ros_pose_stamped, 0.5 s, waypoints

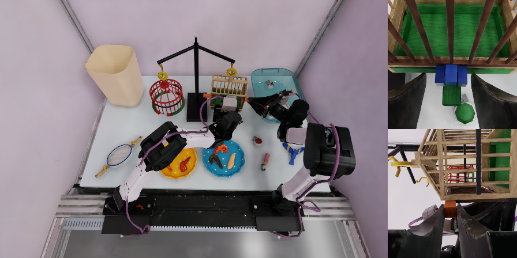R 406 -216 206, 75 66 1, 2 -1 -100, 14. L 421 -112 103, 97 -12 -23, -13 -99 -2, 55. Camera -123 9 849, 51 3 -86, 1 -100 -3
right_pose: {position: {x: 0.4063, y: -0.2161, z: 0.2060}, orientation: {x: -0.643, y: 0.284, z: -0.301, w: 0.644}}
right_gripper: {position: 0.0141}
left_pose: {position: {x: 0.4213, y: -0.1118, z: 0.1034}, orientation: {x: 0.781, y: -0.055, z: 0.622, w: 0.033}}
left_gripper: {position: 0.0553}

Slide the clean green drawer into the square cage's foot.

right_pose: {position: {x: 0.4061, y: -0.2154, z: 0.2055}, orientation: {x: -0.646, y: 0.278, z: -0.296, w: 0.647}}
right_gripper: {position: 0.0295}
left_pose: {position: {x: 0.4193, y: -0.1139, z: 0.1054}, orientation: {x: 0.779, y: -0.054, z: 0.624, w: 0.032}}
left_gripper: {position: 0.0562}
